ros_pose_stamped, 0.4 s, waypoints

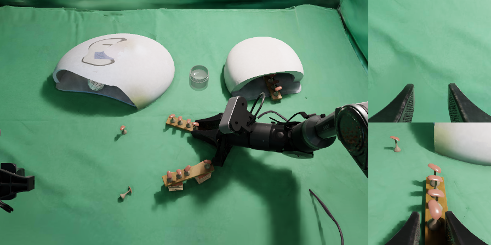R 368 -49 18, 33 87 -38, 93 -36 0, 22. L 209 282 153, 50 0 -86, -2 -100 0, 30. Camera -1 -13 681, 50 0 -86, -1 -100 0
right_pose: {position: {x: 0.3678, y: -0.0494, z: 0.0176}, orientation: {x: -0.684, y: -0.470, z: -0.459, w: 0.318}}
right_gripper: {position: 0.0219}
left_pose: {position: {x: 0.2086, y: 0.2824, z: 0.1533}, orientation: {x: -0.965, y: 0.009, z: -0.261, w: 0.000}}
left_gripper: {position: 0.0301}

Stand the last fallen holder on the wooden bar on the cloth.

right_pose: {position: {x: 0.3702, y: -0.0480, z: 0.0444}, orientation: {x: -0.674, y: -0.466, z: -0.474, w: 0.322}}
right_gripper: {position: 0.0222}
left_pose: {position: {x: 0.2085, y: 0.2823, z: 0.1532}, orientation: {x: -0.965, y: 0.009, z: -0.260, w: 0.000}}
left_gripper: {position: 0.0298}
